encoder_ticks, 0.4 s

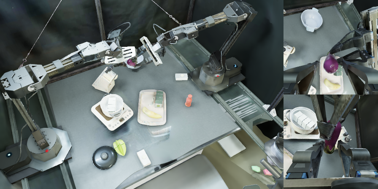R joints -17 -17 34 1 19 147, 116 -47 241, 22 77 -60, 90 8 43, 25. L joints 9 2 1 12 48 -60, 110 -19 257, 25 -58 -77, -51 -76 41, 49. Camera -617 302 1005, 55 -29 -78, -46 -89 0
1859,1851,2433,2064,2261,3718,25,2155,2076,2060,2190,2597,1369,49

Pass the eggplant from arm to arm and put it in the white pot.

1859,1851,2433,2064,2261,3718,0,2156,2074,2058,2191,2598,1370,7
